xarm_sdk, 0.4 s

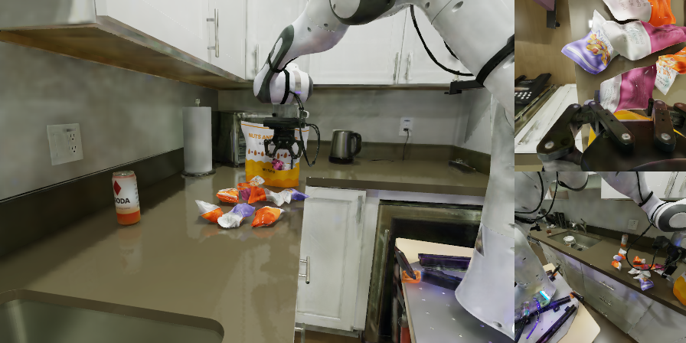R 516 -435 103, 0 1 -100, 98 18 0, 62. Camera 237 527 307, 36 -91 -22, -93 -37 2
arm.set_servo_cartesian([515.8, -434.9, 102.9, 180.0, -0.4, 100.3])
arm.set_gripper_position(593)

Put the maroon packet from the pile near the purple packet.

arm.set_servo_cartesian([517.1, -432.4, 118.2, 180.0, -0.4, 100.5])
arm.set_gripper_position(212)
